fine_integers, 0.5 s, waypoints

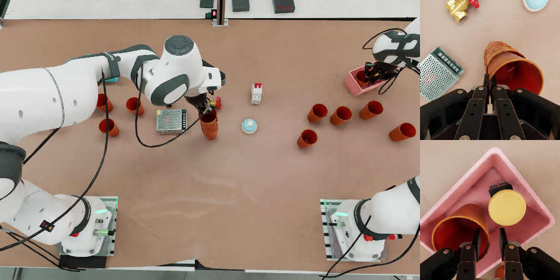R 589 -673 73, 0 0 -100, -32 -95 0, 28. L 363 76 225, -1 -11 -99, -64 -77 9, 4. Camera -39 29 1061, 32 2 -95, 1 -100 -1
58931,-67331,7255,-30968,5077,-59,2770,36250,7550,22455,28541,-10248,482,448

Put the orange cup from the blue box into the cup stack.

58870,-67257,7348,-30951,5066,54,2769,36958,5951,20300,28735,-10231,-248,0
